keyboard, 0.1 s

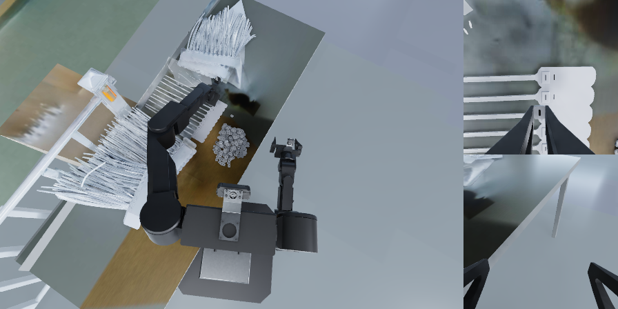R 279 1139 424, 9 36 93, 100 0 -10, 99. L -91 1166 655, 13 97 22, 86 0 -51, 11. Camera 1212, 1 96 29, 100 -1 0

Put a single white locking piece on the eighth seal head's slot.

L> x1
